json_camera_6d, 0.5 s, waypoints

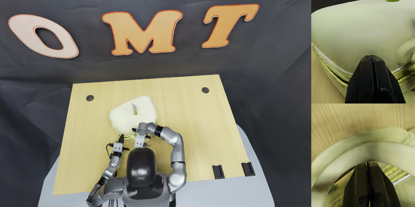R -96 212 1111, -16 47 87, -96 -27 -4, 0. L -202 200 1082, 17 -83 52, 98 21 2, 0. Camera 1156, 1 -51 -86
{"right": {"position": [-0.096, 0.212, 1.111], "rotation": [-0.214, 0.843, -0.493, -0.963, -0.267, -0.039], "gripper": 0.000}, "left": {"position": [-0.202, 0.200, 1.082], "rotation": [0.133, -0.508, -0.851, 0.977, 0.213, 0.025], "gripper": 0.000}}

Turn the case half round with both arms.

{"right": {"position": [-0.080, 0.222, 1.112], "rotation": [-0.249, 0.820, -0.515, -0.949, -0.313, -0.039], "gripper": 0.000}, "left": {"position": [-0.187, 0.179, 1.096], "rotation": [0.146, -0.520, -0.842, 0.957, 0.291, -0.014], "gripper": 0.000}}
